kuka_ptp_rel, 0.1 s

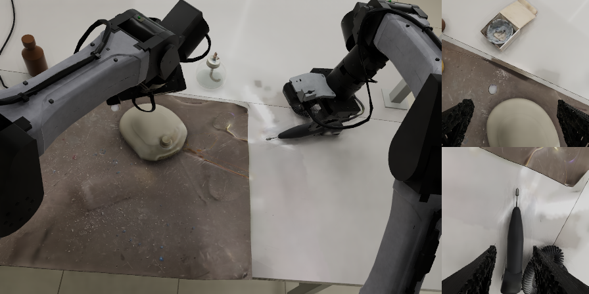R joints -7 130 111 -77 -14 -112, 417 -318 69, -8 26 -96, 97 25 -1, 44. L joints -39 143 133 -62 -26 -52, 477 17 85, 49 16 -86, 28 -96 -2, 93. Camera -6 6 699, 48 -19 -86, -9 -98 16

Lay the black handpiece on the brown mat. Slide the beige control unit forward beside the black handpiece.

R: PTP_REL {A1 -0.03, A2 0.35, A3 -0.73, A4 0.93, A5 -0.04, A6 0.14}
R: GRIP(44.1)
L: PTP_REL {A1 0.29, A2 1.16, A3 0.91, A4 -0.43, A5 0.79, A6 0.13}
L: GRIP(93.6)
